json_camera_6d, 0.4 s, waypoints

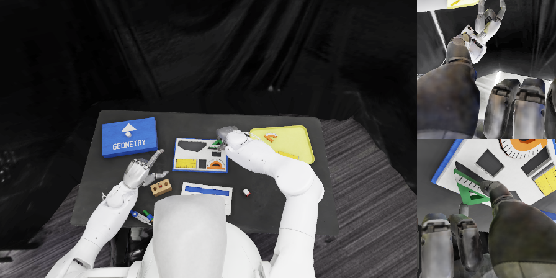R 56 22 1207, -14 42 90, -5 90 -43, 36, tips -47 -75 199, -46 -120 199, -22 -77 99, -3 -78 93, 16 -85 82. L -194 96 1040, 70 -41 58, -11 -87 -49, 94, tips -63 42 199, -66 152 196, -28 75 100, -8 77 94, 9 86 86. Camera 1154, 0 -43 -90
{"right": {"position": [0.056, 0.022, 1.207], "rotation": [0.989, 0.106, 0.103, -0.051, 0.900, -0.433], "gripper": 0.036, "thumb": [-0.047, -0.075, 0.199], "index": [-0.046, -0.120, 0.199], "middle": [-0.022, -0.077, 0.099], "ring": [-0.003, -0.078, 0.093], "little": [0.016, -0.085, 0.082]}, "left": {"position": [-0.194, 0.096, 1.040], "rotation": [-0.708, -0.275, 0.651, -0.109, -0.867, -0.485], "gripper": 0.094, "thumb": [-0.063, 0.042, 0.199], "index": [-0.066, 0.152, 0.196], "middle": [-0.028, 0.075, 0.100], "ring": [-0.008, 0.077, 0.094], "little": [0.009, 0.086, 0.086]}}

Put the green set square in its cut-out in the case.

{"right": {"position": [0.052, 0.018, 1.209], "rotation": [0.989, 0.107, 0.104, -0.052, 0.899, -0.434], "gripper": 0.030, "thumb": [-0.047, -0.074, 0.199], "index": [-0.046, -0.121, 0.199], "middle": [-0.022, -0.077, 0.099], "ring": [-0.003, -0.078, 0.093], "little": [0.016, -0.085, 0.082]}, "left": {"position": [-0.194, 0.096, 1.040], "rotation": [-0.708, -0.276, 0.650, -0.109, -0.867, -0.486], "gripper": 0.096, "thumb": [-0.062, 0.043, 0.199], "index": [-0.066, 0.152, 0.196], "middle": [-0.028, 0.075, 0.100], "ring": [-0.008, 0.077, 0.094], "little": [0.009, 0.086, 0.086]}}
